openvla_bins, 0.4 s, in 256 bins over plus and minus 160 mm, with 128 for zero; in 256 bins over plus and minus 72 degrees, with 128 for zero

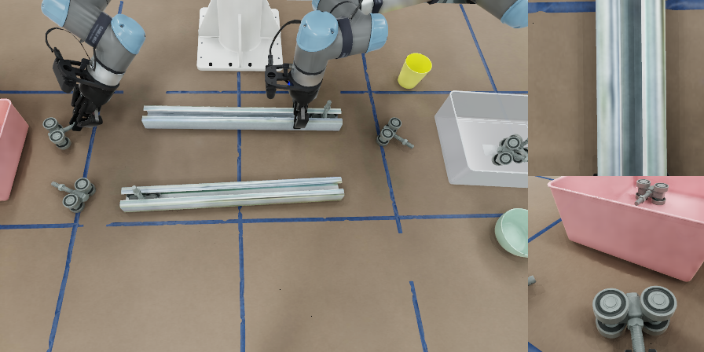R -495 -136 894, -65 60 47, -50 -80 33, 18. L 91 -163 953, -5 42 91, -2 -91 42, 54. Camera 814, 5 -42 -91

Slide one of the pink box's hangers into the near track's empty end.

145 113 114 170 133 112 0 128 128 128 128 128 128 40
